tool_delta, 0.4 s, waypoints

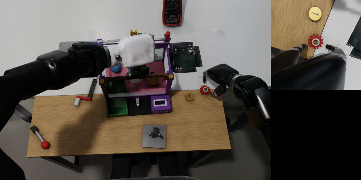R 243 844 376, -16 98 -7, -38 1 92, 46, tips -6 80 170, -6 147 178, -16 97 119, -34 98 119, -51 98 109. L 6 646 397, 13 79 59, 99 -15 -1, 23, tips -14 94 169, -15 144 176, 1 103 122, 22 107 121, 38 110 118. Camera 872, -3 92 40, 100 3 0

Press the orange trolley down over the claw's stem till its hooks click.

R500500500500500500506t500501500i500499500m500500500r500500500 L496498505501500500477i500500500m500500500
